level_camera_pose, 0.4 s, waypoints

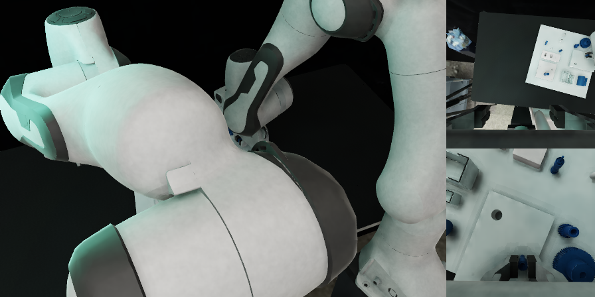R 49 922 919, 0 100 0, -57 0 82, 11. L -220 630 598, -2 100 1, 89 1 46, 78. Camera 961, 0 72 69, 100 0 0
R512731480500600500443500582011 L445658400498600501589501546078

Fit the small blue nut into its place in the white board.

R511716477500600500443500582000
